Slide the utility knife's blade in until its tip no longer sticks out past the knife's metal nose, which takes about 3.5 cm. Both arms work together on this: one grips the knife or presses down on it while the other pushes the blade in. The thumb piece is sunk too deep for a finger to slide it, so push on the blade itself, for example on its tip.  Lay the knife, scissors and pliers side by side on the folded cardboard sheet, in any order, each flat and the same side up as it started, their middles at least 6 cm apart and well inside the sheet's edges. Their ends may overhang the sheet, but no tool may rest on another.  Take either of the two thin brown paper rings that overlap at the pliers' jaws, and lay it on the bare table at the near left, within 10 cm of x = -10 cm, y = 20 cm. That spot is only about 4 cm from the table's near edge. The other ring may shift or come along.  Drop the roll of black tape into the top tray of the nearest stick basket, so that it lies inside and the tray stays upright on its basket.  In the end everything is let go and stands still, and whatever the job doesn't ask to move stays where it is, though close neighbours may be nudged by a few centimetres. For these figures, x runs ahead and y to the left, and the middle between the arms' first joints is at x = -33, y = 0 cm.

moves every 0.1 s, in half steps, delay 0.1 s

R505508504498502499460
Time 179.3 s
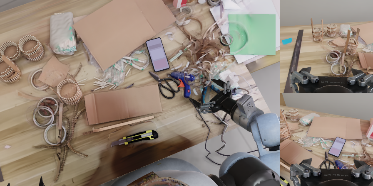C574 R551770334448560561576499565104e607729199 L404769258485559579598499520104e478730133

R509516509495506497460
R517534519489512495460e532494526
R523544526487516494460e541496539
R528558524484516492462
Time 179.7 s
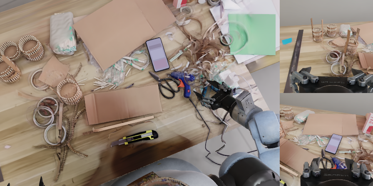C574 R554775337453564561580501560058e610729203 L404769258485559579598499520104e478730133

R528560529483518494474
R528558531484518492489e609434596
R531566523481518489500e598436602
R532568522481518489500
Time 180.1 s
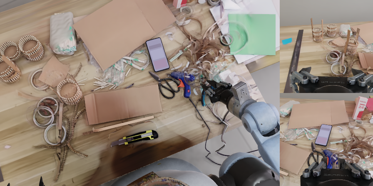C574 R560785343465572560588503548026e625723217 L404769258485559579598499520104e478730133

R533564524482518491500
R532560531482518491500e537482595
R533560533482518491500e531484599
R531556532485518490500
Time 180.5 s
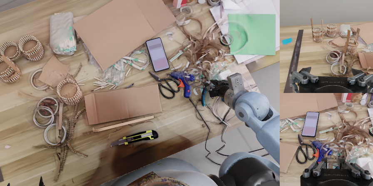C574 R566798348477582553594503535026e634718235 L404769258485559579598499520104e478730133

R529550527486516491500
R518536522489512495500e508494559
R517528519493510497500e509486555
R516526514493508497500
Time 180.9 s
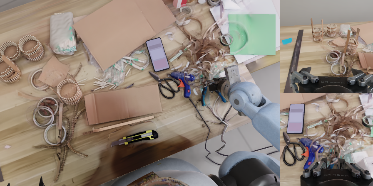C574 R571807353486587547597502524026e636719248 L404769258485559579598499520104e478730133

R515524511493506497500
R510518511495506497500e509478546
R508514511497504496500e514464551
R510512507497502496500
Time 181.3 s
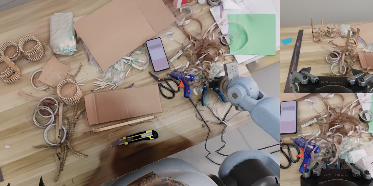C574 R573811356490589544598501520026e637717256 L404769258485559579598499520104e478730133

R507514503496504498500
R507510508e507468541
R506510505496504498500e511456552
R512512503495502496500
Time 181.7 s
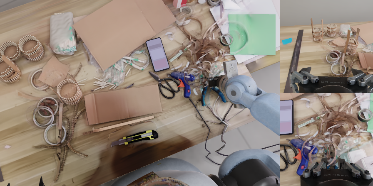C574 R574813357492590543599501517026e638712262 L404769258485559579598499520104e478730133

R506508501
R501502503e501488512
Re501488512
hold
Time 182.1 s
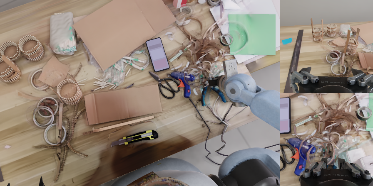C574 R575814357493591542599500516026e638709266 L404769258485559579598499520104e478730133

hold
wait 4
R501514512
R502528523500504500500
R502534528e491502538
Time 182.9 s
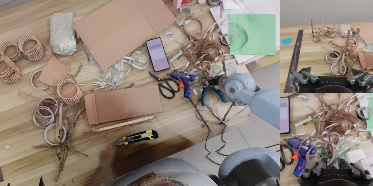C574 R575816358494591542599500516026e638709268 L404769258485559579598499520104e478730133

R500532522e492494540
R504526520
R501522512
R498518508
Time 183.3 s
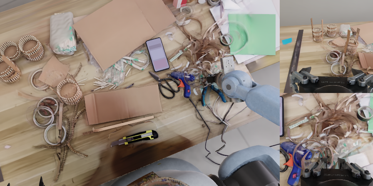C574 R575821363494591542599499515026e636710274 L404769258485559579598499520104e478730133

R497516505e495494520
R498514504e498488523
R502512505
R497512505
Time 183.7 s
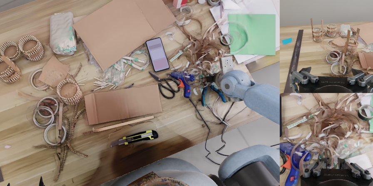C574 R575824364494591542599499515026e635711277 L404769258485559579598499520104e478730133

R497512505
R496512503e497498512
R498508499e498492513
hold
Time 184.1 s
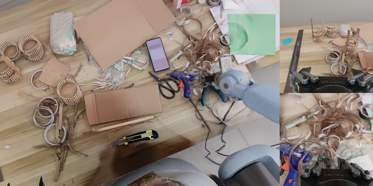C574 R575826365494591542599500515026e634712278 L404769258485559579598499520104e478730133

hold
hold
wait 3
R500498500500502500474
R500498500500502500474
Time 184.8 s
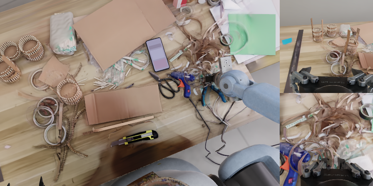C574 R575826365494591542599500514021e634711278 L404769258485559579598499520104e478730133

R497498501500500500484
hold
hold
hold
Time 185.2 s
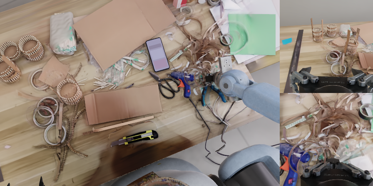C574 R575826365494591542599500514001e634711278 L404769258485559579598499520104e478730133

hold
R499490497
R499480497
R494466490
R488458483500496500500
R471458473500492500500e510450516
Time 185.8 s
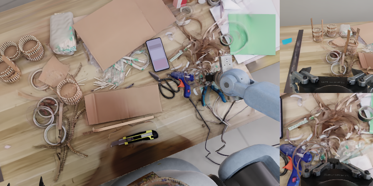C574 R574821364494591542599500514001e635707279 L404769258485559579598499520104e478730133

R461462466500490500500
R447476457500488500500
R442488455500486500500
R436496452499486502500
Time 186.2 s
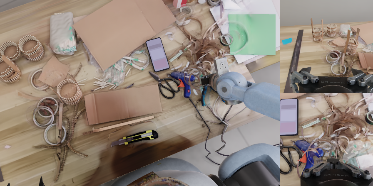C574 R566815358492590542598499521001e637702281 L404769258485559579598499520104e478730133

R437498455499486502500
R437500455499486502500
R437502455501486503500
R437502455501486503500
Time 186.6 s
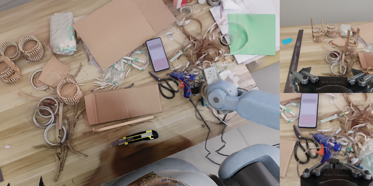C574 R554814350487590541595500531001e635707280 L404769258485559579598499520104e478730133

R438504453500486500500
R436502457500484500500
R435502456501484503500e485526508
R438502458501486503500e486522511
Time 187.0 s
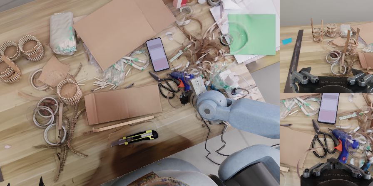C574 R541815341482590540591500541001e633715278 L404769258485559579598499520104e478730133

R439502456499486502500
R437502455499486502500
R438502458502486501500
R437502455501484503500e478530514
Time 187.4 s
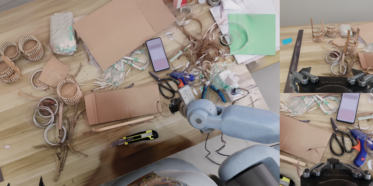C574 R529815333478589539587500549001e629721279 L404769258485559579598499520104e478730133

R437502455499484502500e477524520
R440502458500486500500
R436502457502486501500
R439502456501486503500e470528517
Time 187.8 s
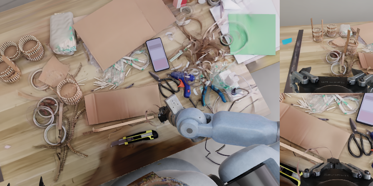C574 R517815325473589537581500558001e624728281 L404769258485559579598499520104e478730133

R440502454499486502500e470522526
R440502458500484500500
R436502457500484500500
R440504458502486501500
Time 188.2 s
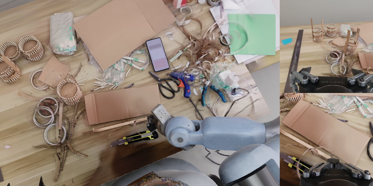C574 R505816316469589534575501567001e618734284 L404769258485559579598499520104e478730133

R443504457501486503500e460522528
R444506456500486500500e459516536
R443504462500486500500
R441506457500484500500
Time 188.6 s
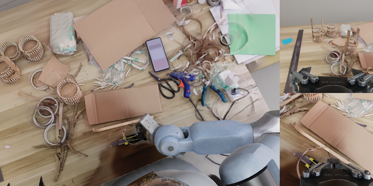C574 R493816307464588532568501574001e610740287 L404769258485559579598499520104e478730133

R444506460502486501500
R442506459502486501500e448518531
R445506458500486500500e444514540
R443506462503486499500
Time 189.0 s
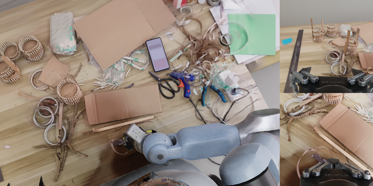C574 R480816299460587528560501580001e600745290 L404769258485559579598499520104e478730133

R442506459500486500500
R443508457500484500500e442514525
R445506463502486501500e438508533
R443506462503486499500
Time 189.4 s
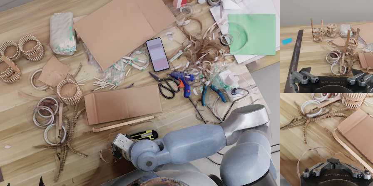C574 R468816290457587525551501586001e588749294 L404769258485559579598499520104e478730133

R444506460501486498500
R444510460500486500500e434506522
R445516463500486500500e433498530
R445522467503486499500
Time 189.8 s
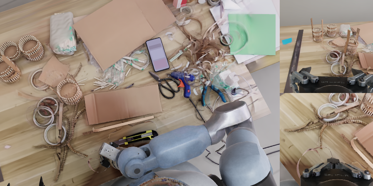C574 R456817282454587521542501591001e576751298 L404769258485559579598499520104e478730133

R447526468503486499500
R471522482501492498500e455488525
R476524489501494498500e455482534
R471526491503494499500
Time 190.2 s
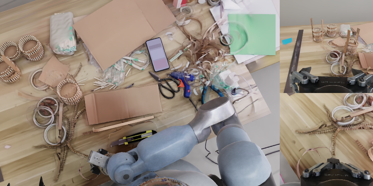C574 R447821276453586517535500594001e565751301 L404769258485559579598499520104e478730133

R471526482501494498500
R486518493e464482525
R488518497e464474534
R488518501503496499500
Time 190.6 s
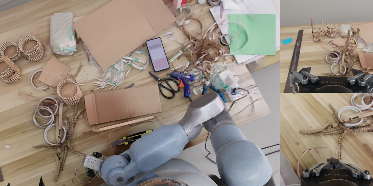C574 R442824273452587516532500595001e557749304 L404769258485559579598499520104e478730133

R491520496
R493516497
R493514497e474482518
R495512496e473476525
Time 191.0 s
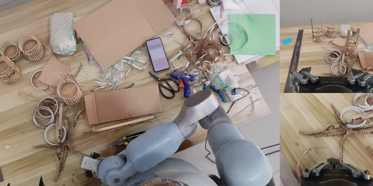C574 R440827272452587516531500595001e553747306 L404769258485559579598499520104e478730133

R496510503
R496512500
R496514498
R498512499e489490508
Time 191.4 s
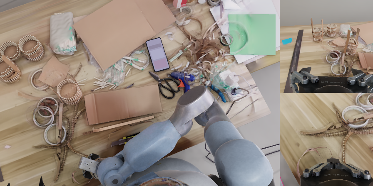C574 R439828272452587516531499595001e549745309 L404769258485559579598499520104e478730133

R503508499e491490509
hold
hold
R503504499
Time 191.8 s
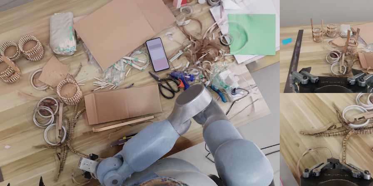C574 R438829272453587516531499595001e547744310 L404769258485559579598499520104e478730133

R503504499
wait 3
R500506500
R500510500
R500512500
R499512497
R499512497
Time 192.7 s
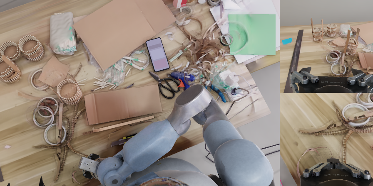C574 R439831272453587516531499595001e547744309 L404769258485559579598499520104e478730133

R501512498
R501514498e496496503
R502512496e496496503
R500500500
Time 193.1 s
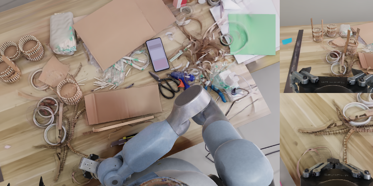C574 R438833272452586516531499595001e547744309 L404769258485559579598499520104e478730133

R500500500
hold
hold
hold
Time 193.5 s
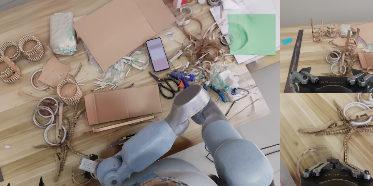C574 R438833272452587516531500595001e546744310 L404769258485559579598499520104e478730133

hold
R502500501502500501540 L507506503500506500460
R502498501502500501540 L514512507497510501460
R512484494500500500540 L531528515495522502460e440470472
R520472490498500499524 L544536523494530504460e421466470
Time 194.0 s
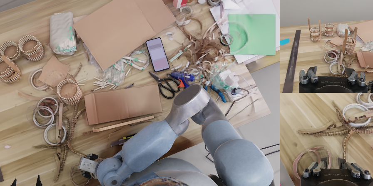C574 R438832272452586517531499595034e547744310 L406771259489560579599500514069e474729132

R532454493499498502512 L551546522492536503460
R540444499499496502505 L555546524494538504460
R552458511498492499500 L552546527494538504465
R552472520499488497500 L553546527492536503478
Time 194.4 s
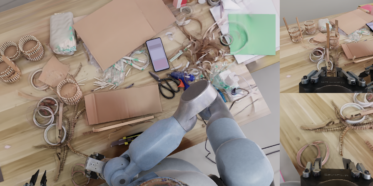C574 R446825272453587515529499596052e553741313 L416779264507563577599503489015e458725128

R561488531502486496500 L553544527494538504493
R560492528500484496500 L555544528494538504500
R562494532500484496500e542434546 L552546527494538504500e401500533
R559492534501486498500e538430547 L553544529494538504500e401502542
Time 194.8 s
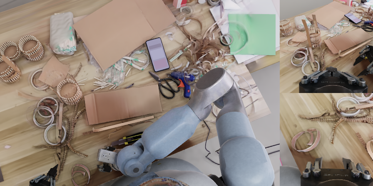C574 R458823277455589510519499598052e563732321 L427787269524567570593505463000e441726133

R561492535502486496500 L552546527492538503500
R562494534500486496500 L553542527494538504500
R560494533500484496500 L551542528494538504500
R563496534500484496500e539432525 L551544528494538504500
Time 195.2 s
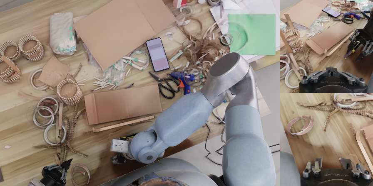C574 R470823284457590505509499600052e572720327 L438796275540571558579505439000e423728143

R562496534500486496500e533428524 L548544529496538505500
R562494538502486496500 L550542530494538504500
R561494535502486496500 L550542530493538506500
R563496534501486494500 L550540535496536505500
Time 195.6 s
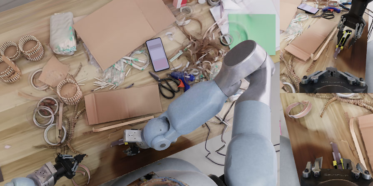C574 R483822291459591500498499600052e580707331 L449805279552575542560504420000e413734159

R560496533500486496500e531440506 L553540534494536504500
R561496535500486496500e529438505 L549542532494538504500
R553504529502484496500 L546538533496534503500
R540508523502484496500 L540536528496526503500
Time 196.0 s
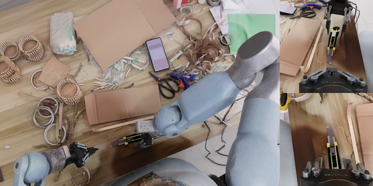C574 R495822297463593496487500599052e586696332 L459813285558578524536502407000e410743177

R528510515502488496500 L531528519496518503500
R514506513501492498500 L524524516497510501500
R506506505500494500500e480480510 L519522511e492500527
R504504506502496501500e474480512 L518520509e488496521
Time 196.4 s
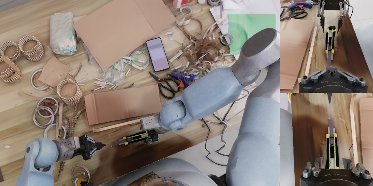C574 R500824299465594493480500598052e587693332 L465819289560578516526500403000e411747187

R505504504503496499500 L511518505499504502500
R503502504501496498500 L509514504
R499502502 L508510506
L507508503
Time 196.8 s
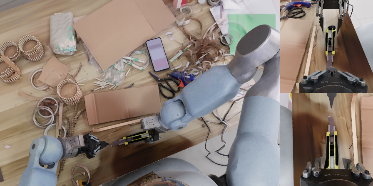C574 R501825299466594493477499597052e584690334 L468822290560579515524500403000e410747190

L506508505
Re484488506 L506508505e493496510
Re481486507 L506508505e492496512
L504508502
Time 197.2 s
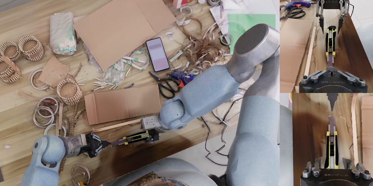C574 R501825299466594492477500597052e583689334 L470823291560579515524500403000e410748192

L502506501
hold
hold
hold
